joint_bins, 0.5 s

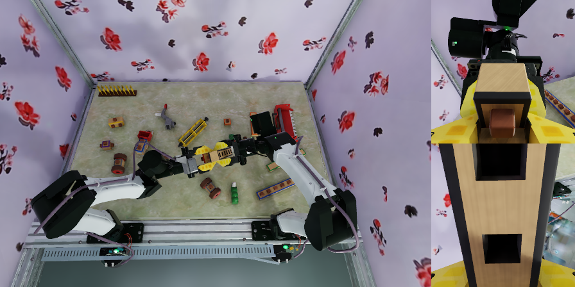R joints 19 74 55 -39 -63 97, 216 -74 218, -6 92 -38, -87 -24 -43, 31. L joints -50 84 29 64 29 22, 199 -53 242, 19 -97 14, -87 -23 -43, 31. Camera -121 -44 912, 48 -3 -88, -2 -100 2

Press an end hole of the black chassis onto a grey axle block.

127 128 129 127 128 127 131 128 129 129 130 130 126 0
